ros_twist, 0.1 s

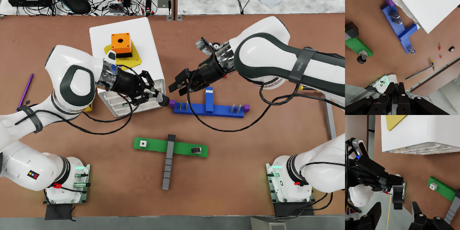R 233 7 405, -17 77 -62, 16 -60 -78, 55. L 244 78 357, 1 -77 -64, 81 -37 45, 10. Camera -98 20 1039, 36 0 -93, -1 -100 -1

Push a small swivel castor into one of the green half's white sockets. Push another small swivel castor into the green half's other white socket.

right_twist: {linear: {x: 0.000, y: 0.000, z: 0.000}, angular: {x: 0.00, y: 0.00, z: 0.00}}
right_gripper: {position: 0.055}
left_twist: {linear: {x: 0.000, y: 0.000, z: 0.000}, angular: {x: 0.00, y: 0.00, z: 0.00}}
left_gripper: {position: 0.000}
